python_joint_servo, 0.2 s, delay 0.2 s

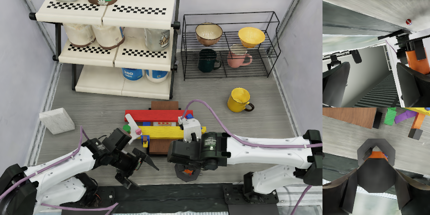R joints 80 75 63 -66 29 65, 89 -74 150, 49 12 -86, 22 -97 -1, 58. L joints -44 58 23 -33 38 -103, 49 75 87, -21 -65 -73, 81 -54 24, 80. Camera -193 21 953, 53 0 -85, -2 -100 -1
right.servo_j([1.398, 1.310, 1.107, -1.153, 0.499, 1.131])
right.gripper.move(0.058)
left.servo_j([-0.772, 1.007, 0.409, -0.581, 0.656, -1.793])
left.gripper.move(0.080)

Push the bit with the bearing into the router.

right.servo_j([1.375, 1.298, 1.389, -1.380, 0.481, 1.116])
right.gripper.move(0.018)
